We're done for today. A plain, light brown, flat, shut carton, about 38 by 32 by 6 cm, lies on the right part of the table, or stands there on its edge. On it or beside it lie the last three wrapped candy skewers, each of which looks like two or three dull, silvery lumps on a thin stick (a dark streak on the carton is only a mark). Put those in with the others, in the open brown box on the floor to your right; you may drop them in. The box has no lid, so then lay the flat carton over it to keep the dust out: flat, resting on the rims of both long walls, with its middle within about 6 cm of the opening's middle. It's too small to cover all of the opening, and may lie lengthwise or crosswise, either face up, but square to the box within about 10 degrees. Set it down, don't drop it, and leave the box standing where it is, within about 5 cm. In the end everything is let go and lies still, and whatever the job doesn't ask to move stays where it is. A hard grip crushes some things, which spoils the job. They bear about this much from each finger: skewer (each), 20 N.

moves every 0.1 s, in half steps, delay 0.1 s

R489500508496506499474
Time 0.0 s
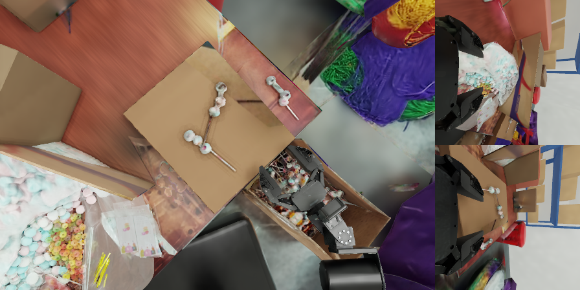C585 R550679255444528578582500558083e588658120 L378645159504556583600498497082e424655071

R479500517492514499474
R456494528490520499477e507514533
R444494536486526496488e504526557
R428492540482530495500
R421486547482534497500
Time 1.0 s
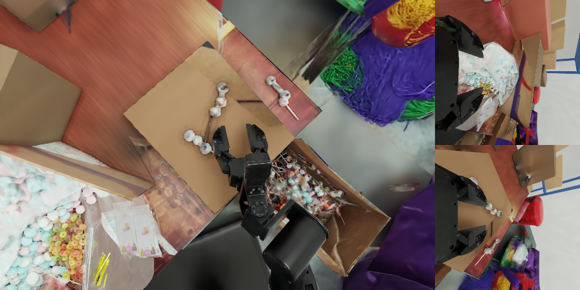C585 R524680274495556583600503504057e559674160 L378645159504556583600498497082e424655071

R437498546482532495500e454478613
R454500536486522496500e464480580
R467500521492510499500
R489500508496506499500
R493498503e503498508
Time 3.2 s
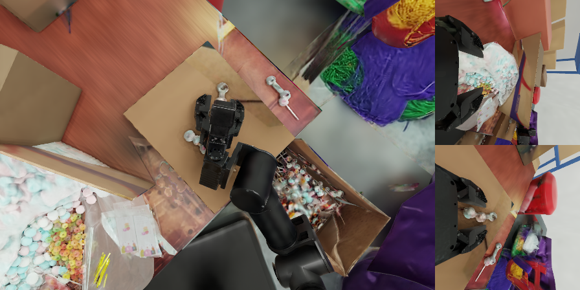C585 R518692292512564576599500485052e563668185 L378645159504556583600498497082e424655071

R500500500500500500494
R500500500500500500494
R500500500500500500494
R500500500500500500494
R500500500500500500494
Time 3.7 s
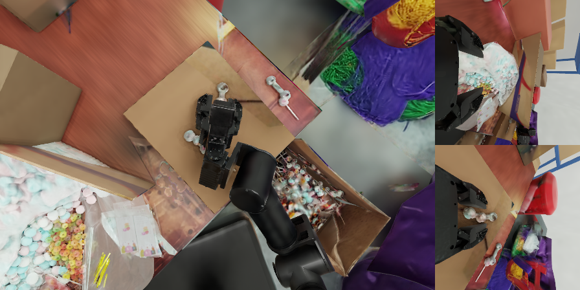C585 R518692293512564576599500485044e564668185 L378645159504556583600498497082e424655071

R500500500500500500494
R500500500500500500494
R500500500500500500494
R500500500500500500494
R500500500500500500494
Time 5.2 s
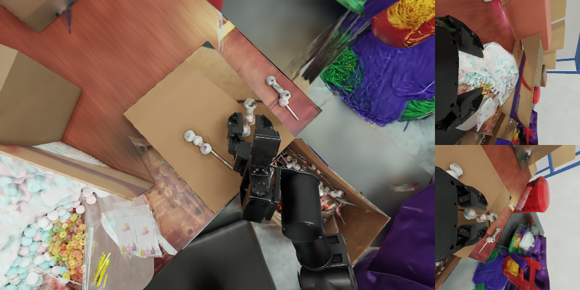C585 R541677274505561579600501493036e584666169 L378645159504556583600498497082e424655071

R612500411504492499500
R613504413505492497500
R617510414505494497500
R614530411501494496500
R611544413501494496500
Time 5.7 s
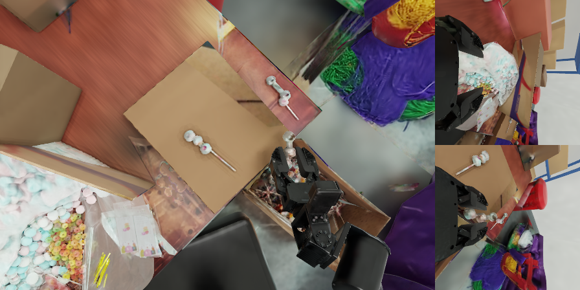C585 R564678255498558582600502501036e603655137 L378645159504556583600498497082e424655071

R603564416498494498500
R597580417494494497500
R588598424492494497500e508404428
R581606429494492497500e514424460
R575614430492492499500
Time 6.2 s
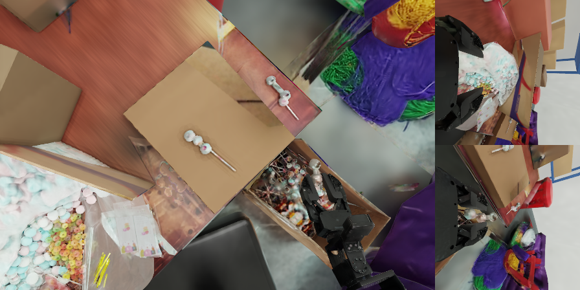C585 R589697236492557582599500511036e605632106 L378645159504556583600498497082e424655071

R576614432492494499500
R576610434494494499500e510490503
R578610434494494499500e516498514
R567598441494494499500
R557582452494496499500
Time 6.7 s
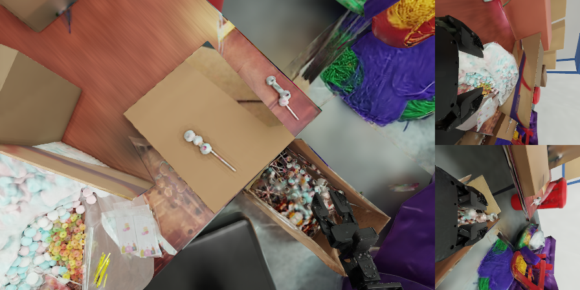C585 R605721222486560579599500517036e607628105 L378645159504556583600498497082e424655071

R536552471498496500521
R525534479498498500521
R511516492500498500516e514496512
R505506497500500498507e515492510
R501502496
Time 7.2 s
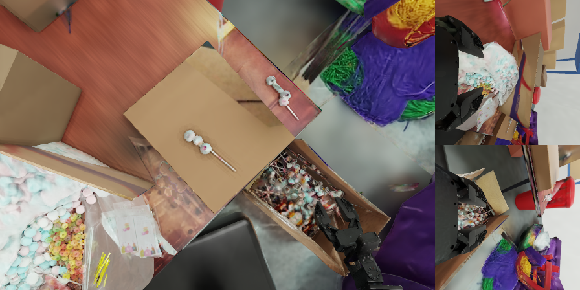C585 R612731217485561578598500519056e608631108 L378645159504556583600498497082e424655071

R499502494
hold
hold
hold
hold
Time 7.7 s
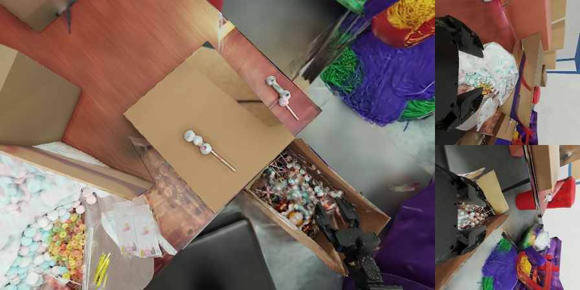C585 R612731216485561578598500519056e608630108 L378645159504556583600498497082e424655071

hold
hold
R485486506500496500500
R470470512500494502500
R448444523502490500500
R433428529502488500500
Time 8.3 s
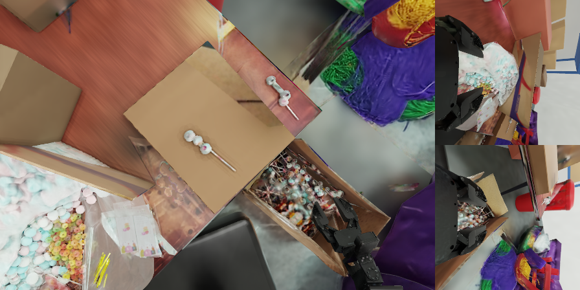C585 R608728217483562577598500522056e609627108 L378645159504556583600498497082e424655071

R416412534504484503500
R410404538504484501500
R406400537504484501500
R402400536504482503500
R404402537504482501500
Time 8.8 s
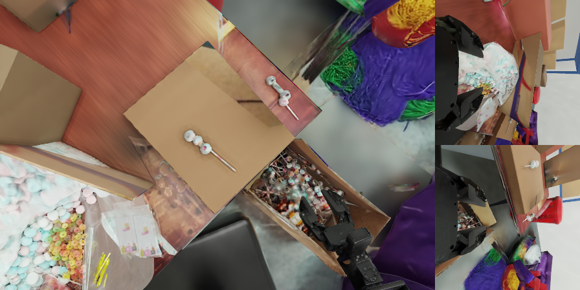C585 R587706225473560575594501534056e615617109 L378645159504556583600498497082e424655071

R404404537504482501500
R395412540504480501500
R389422543502478498500
R380436548502478498500
R376446549502478498500
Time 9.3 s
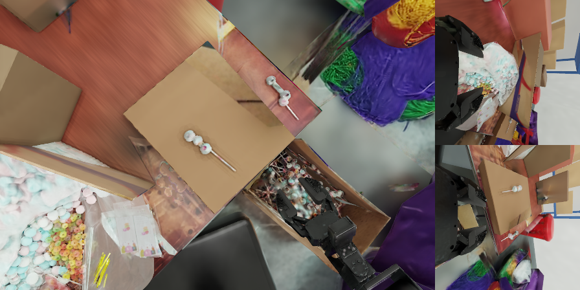C585 R558684236460560569587500550056e623616126 L378645159504556583600498497082e424655071

R374464551500476498500
R371476552500474498500
R374488551498476498500
R376496551497478495500
R394498546499480496500
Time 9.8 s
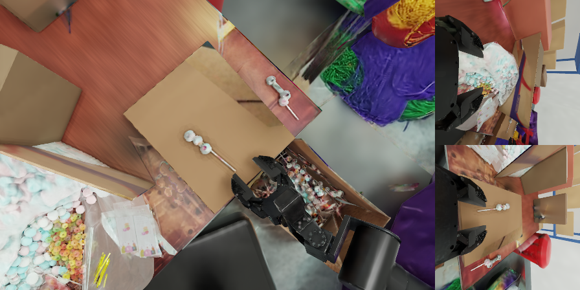C585 R528679246448562559576501565056e628619163 L378645159504556583600498497082e424655071

R423500531499484496500
R459506520499492496500
R481510520499496494500
R478510513496496497500e458456551
R482500510e478484525
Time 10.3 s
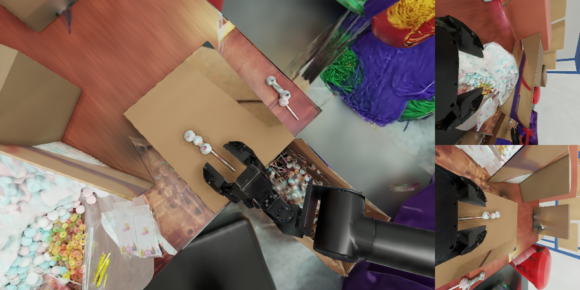C585 R511679253444564552568500573056e618592200 L378645159504556583600498497082e424655071

R495500503
hold
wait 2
R493506509
R486512514
R477524521
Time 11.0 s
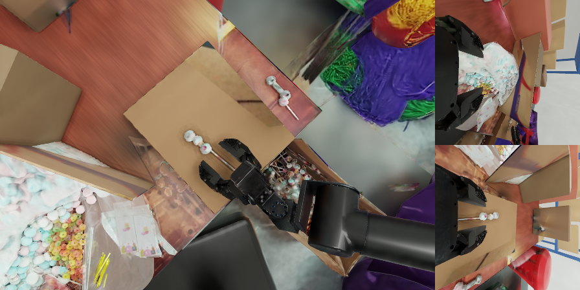C585 R510680254444564552568500573056e614590204 L378645159504556583600498497082e424655071

R470534526
R472540524
R477542521
R484536516
R488530512
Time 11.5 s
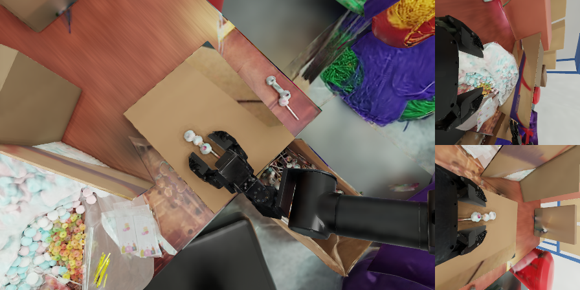C585 R503688260444564552568500574056e602589215 L378645159504556583600498497082e424655071

R493520509500500500495
R495514507500500500495
R497506506500500500494
R498502502500500500494
R498498500500500500494
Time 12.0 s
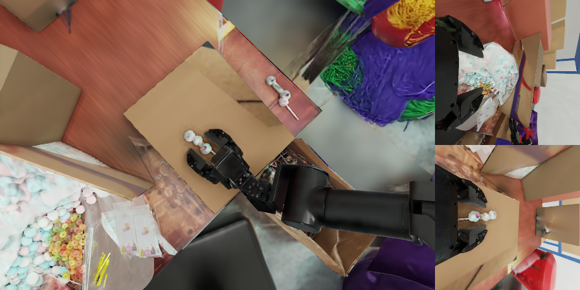C585 R502692261444564552568500573050e599591218 L378645159504556583600498497082e424655071

R498498500500500500494
R498498502500500500494
R498498502502500500494
R500498502502500500494
R500500500500500500494
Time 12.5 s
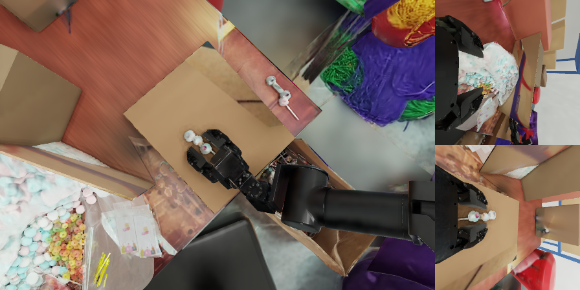C585 R502692262444564552568500573042e598591218 L378645159504556583600498497082e424655071

R500500500500500500494
R500500500500500500494
R500500500500500500494
R500500500500500500494
R500500500500500500494
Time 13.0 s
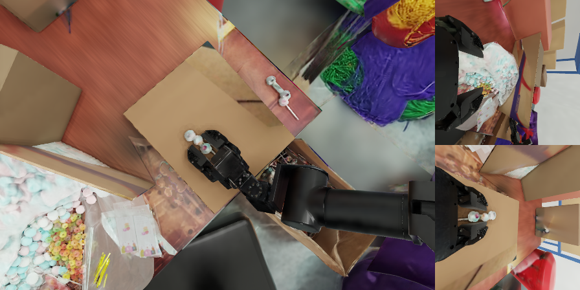C585 R502692262444564552568500573034e599591218 L378645159504556583600498497082e424655071

R500500500500500500495
R500478500500500500495
R500456500500500500507
R517430492502502502500
R537416483502504502500
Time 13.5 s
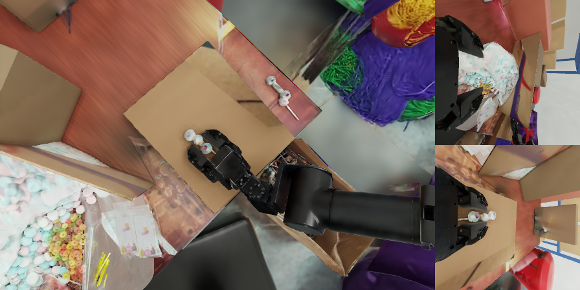C585 R502686261444564552568500573033e603591214 L378645159504556583600498497082e424655071

R575442468502512502500
R592470467504514503500
R566496465499510504500e592658353
R554486463503510508500e546678331
R551486479503510505500
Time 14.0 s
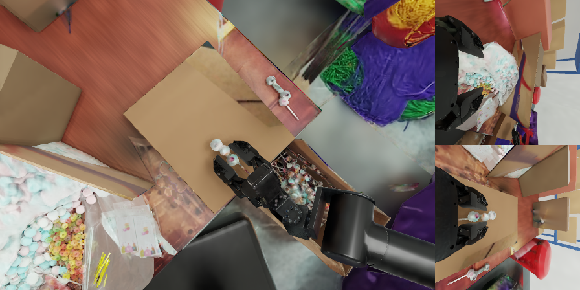C585 R522677253448562558574499567033e626611179 L378645159504556583600498497082e424655071

R579496473502514502500
R604494462506514503500
R627504447502520502500
R625512447502520500500
R623522447502520500500
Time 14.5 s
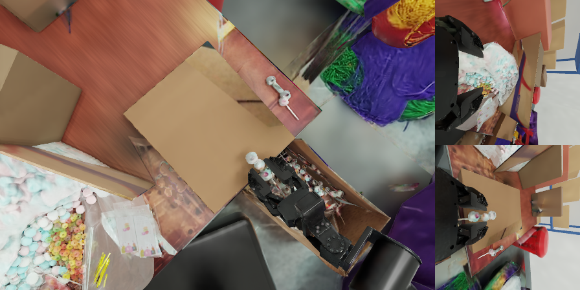C585 R547677243455559567583500556034e625624138 L378645159504556583600498497082e424655071

R619538448500520502500
R614552450500520500500
R608574451498520500500
R600586452496518501500
R595596455494518501500
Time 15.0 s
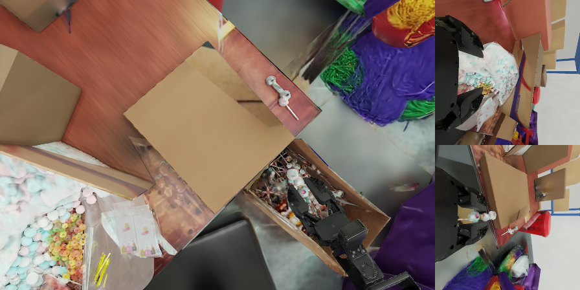C585 R573689233465557574590499544034e616618111 L378645159504556583600498497082e424655071

R591600458494518499500
R587600460496516499500
R586598462496516499500
R588600462496518499500
R586600462496518499500
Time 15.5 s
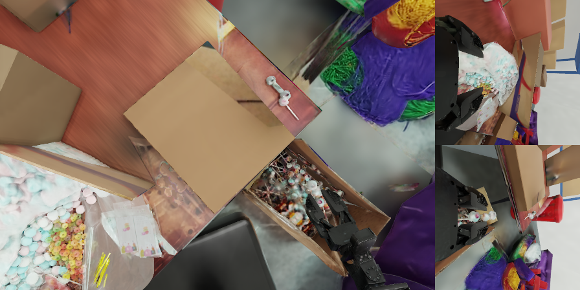C585 R596713223476560576595500530034e610622105 L378645159504556583600498497082e424655071

R574588466496514499500
R563572473498512500500
R543548484500510500523e506516517
R528534486498506500523e512506516
R511516493498500500518
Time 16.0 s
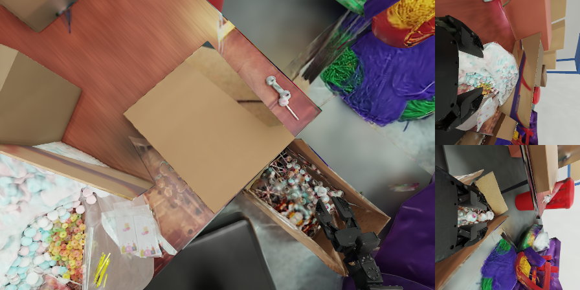C585 R611730217484561577598500520043e608630107 L378645159504556583600498497082e424655071

R505508497500502500508
hold
hold
hold
hold
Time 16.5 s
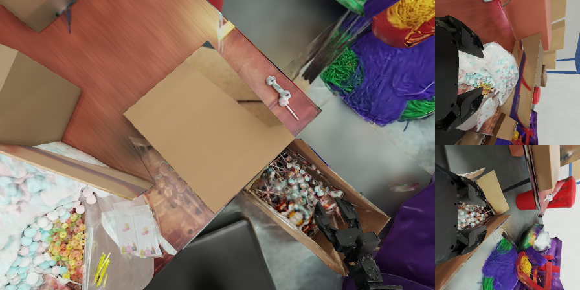C585 R612732216485562577598500519056e608630108 L378645159504556583600498497082e424655071

hold
R492484513500496502495
R484468528500494502495
R474440553502490500494
R465426564504488501494
R456410579504486501494
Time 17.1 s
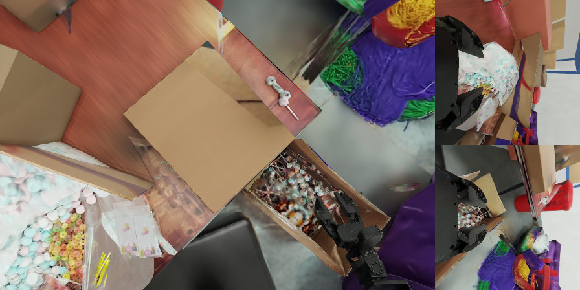C585 R608724223481561577597501524051e612627111 L378645159504556583600498497082e424655071

R454404584502484500494
R451396590504482499500
R451396588504484499500
R449404590504484501500
R448408594504482499500
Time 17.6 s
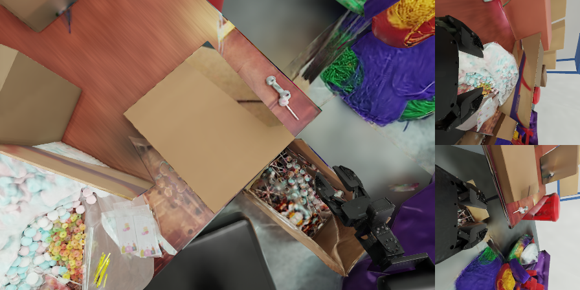C585 R597700244470560575593501536045e622621122 L378645159504556583600498497082e424655071

R445426605502480498500
R439440613502478498500
R439466619500478498500
R441490619498478498500
R439514619495478495500e497488661
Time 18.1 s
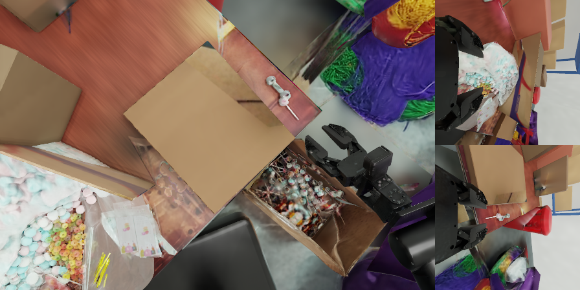C585 R579686275456560567584500555045e629617156 L378645159504556583600498497082e424655071

R441528617495478495500e482462671
R451528600495480495500
R459532561492484497500
R494524540497494493500
R520528529498496488500
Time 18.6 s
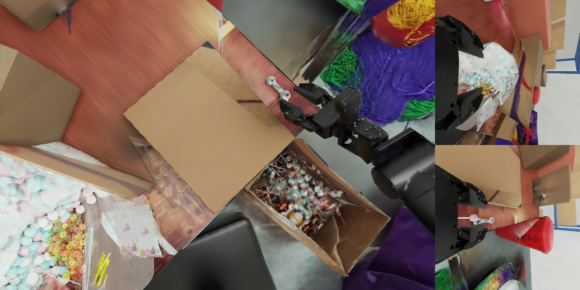C585 R565689297446561558574502567045e623602192 L378645159504556583600498497082e424655071

R503528521495496495500
R492512513
R498506502
hold
hold
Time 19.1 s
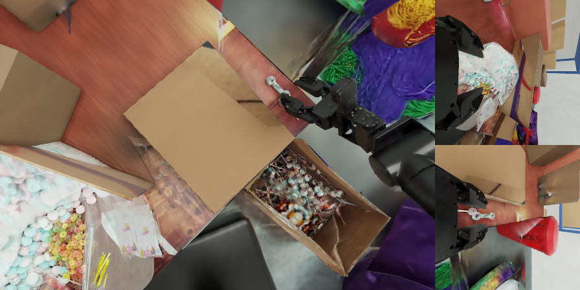C585 R566693300448564556573500568045e616595202 L378645159504556583600498497082e424655071

hold
R491508507
R484514514
R477524523
R472534528
R472540526
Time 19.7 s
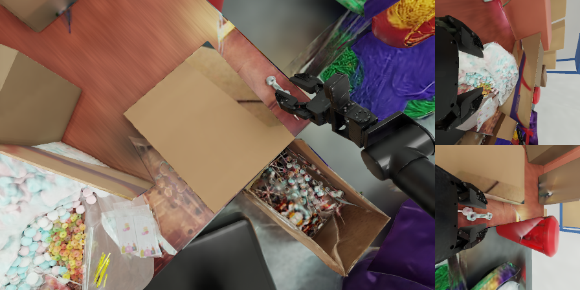C585 R562696304448564556573501568045e611595208 L378645159504556583600498497082e424655071

R479544521
R486540514
R488534510
R493522507500500500495
R495514505500500500495
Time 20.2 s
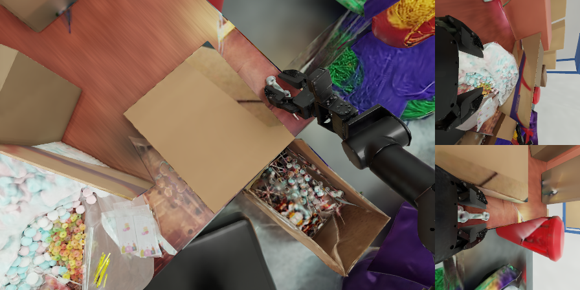C585 R558705309448564556573500568044e603600216 L378645159504556583600498497082e424655071

R497506504500500500494
R498502502502498500494
R498500500502498500494
R498502498500500500494
R498500500500500500494
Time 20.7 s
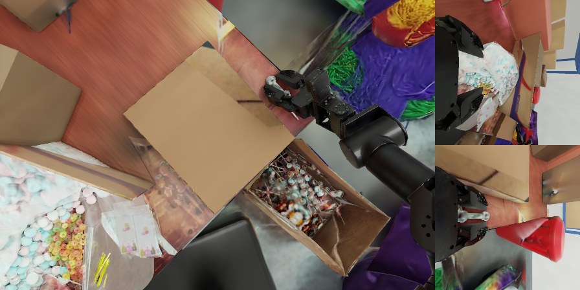C585 R557706309448564556573500568035e601602216 L378645159504556583600498497082e424655071

R498500500500500500494
R500500500500500500494
R500500500500500500494
R500500500500500500495
R500478500500500500495
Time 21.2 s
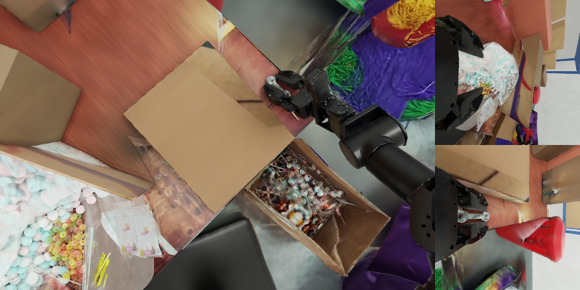C585 R557706309448564556573500568031e603600215 L378645159504556583600498497082e424655071

R500456500500500500507
R510426487502504500500
R519412468502506502500
R534428432501510504500
R538456415501510506500
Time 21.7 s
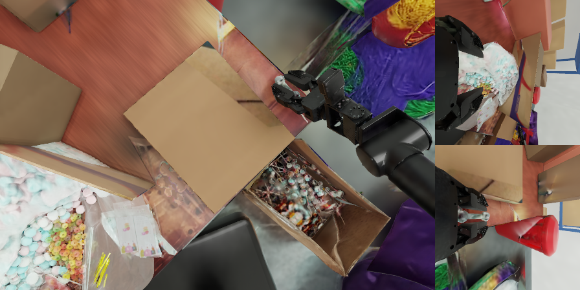C585 R564690303451564559576498565031e614600200 L378645159504556583600498497082e424655071

R522478432501510508500
R518464434508514511500
R538448415511516510500e523586342
R566470392505520505500
R566482388506518503500
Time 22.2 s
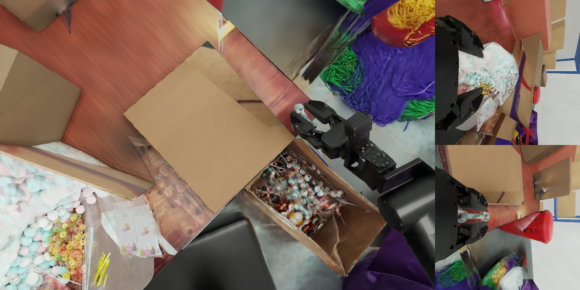C585 R573686282455561566583501556031e628622164 L378645159504556583600498497082e424655071

R564502388504516501500
R563520386502518500500
R558540391500518502500
R555558395500516502500
R550578404498516500500
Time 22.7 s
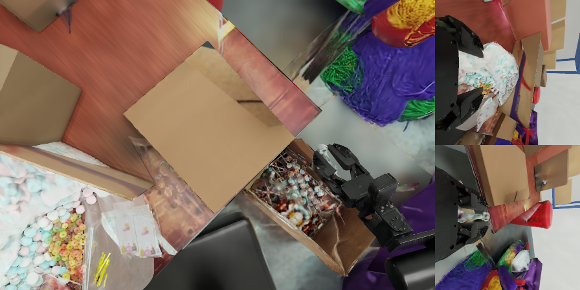C585 R591690254466558574591500542031e623625128 L378645159504556583600498497082e424655071

R548594408494516499500
R545598411494514501500
R547600412496514501500e451524447
R547602412496516501500e450528454
R546600416496518501500
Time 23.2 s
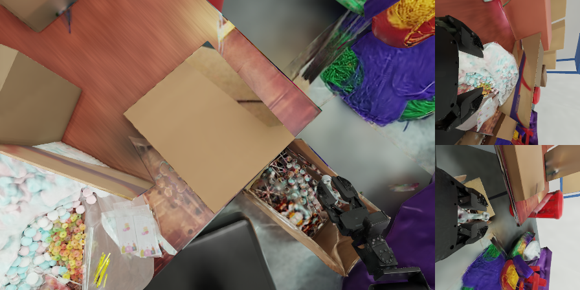C585 R603713232476560577595499530031e613627111 L378645159504556583600498497082e424655071

R539584427496514499500
R531572438496510499500
R520548460498506502526e498506502
R514534472498506502526e507498505
R506516485500502500520
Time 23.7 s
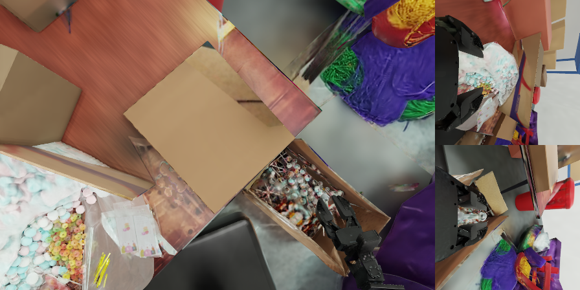C585 R612730217484561577598500520042e606632107 L378645159504556583600498497082e424655071

R501508490500500500508
hold
hold
hold
hold
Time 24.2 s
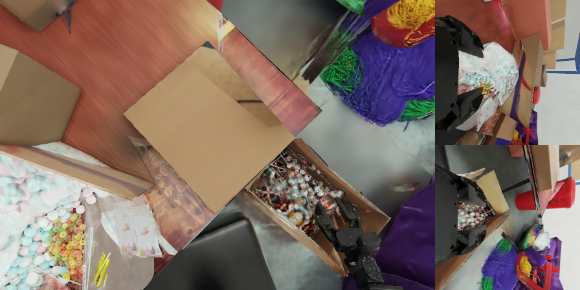C585 R612731216484561578598500520056e607631107 L378645159504556583600498497082e424655071

hold
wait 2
R487484508
R473468518498502500500
R455442534
R441424544e528456504
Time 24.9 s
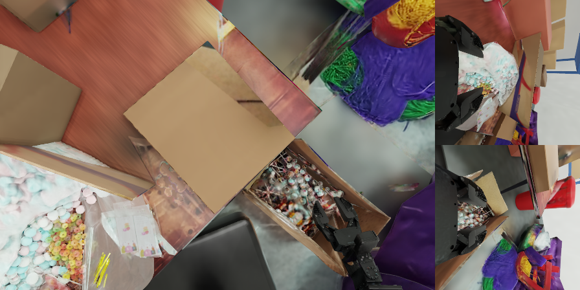C585 R609728218486562577598500518056e608629107 L378645159504556583600498497082e424655071

R426408554500500500500e533454511
R417400555
R411394558
R415394559500498500500
R412400562
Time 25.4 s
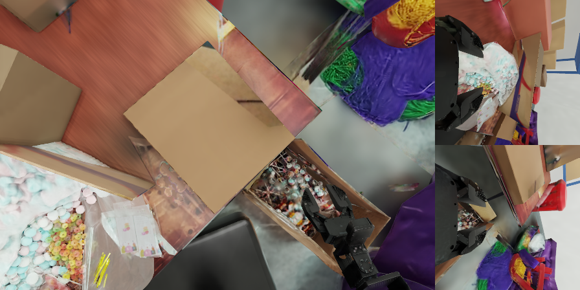C585 R591705231487564576599501516056e614622111 L378645159504556583600498497082e424655071

R408402568500496498500
R399416572500492498500
R394424578501488496500
R391446581499486496500e526558657
R389462585500484498500e514542674
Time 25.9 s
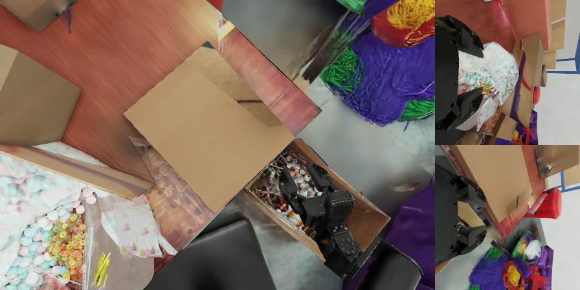C585 R567686247485567573598500520056e622629135 L378645159504556583600498497082e424655071

R387484585498482498500
R387498583494480497500
R387506581494480497500
R396506578495482495500
R437506548497488495500
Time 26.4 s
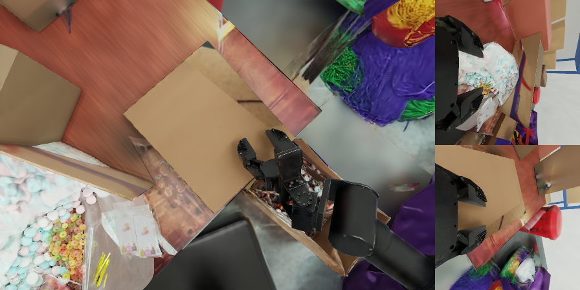C585 R538684268475570567593500536056e621632178 L378645159504556583600498497082e424655071

R430502553499486496500
R404506567494484497500
R385500581494482499500
R387498585496480497500
R389500583495480495500
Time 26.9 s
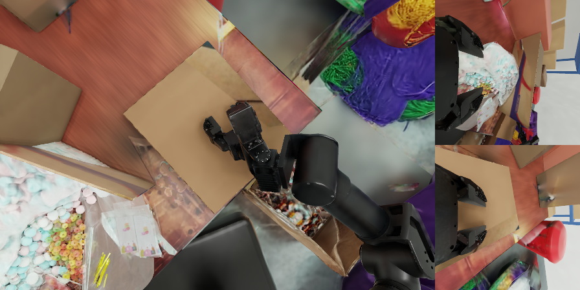C585 R511686286466574559586499551056e597638204 L378645159504556583600498497082e424655071

R389502583494482497500
R391502581494482497500
R394504580493482495500
R411504570495486495500
R429502559495490495500
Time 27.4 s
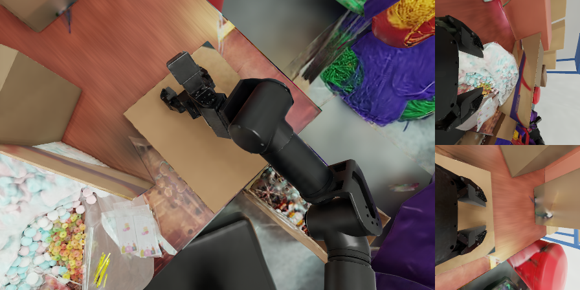C585 R485687304459577549577500564056e569634221 L378645159504556583600498497082e424655071

R456504540496494497500
R470500528498496498500
R492504515
R499500506
hold
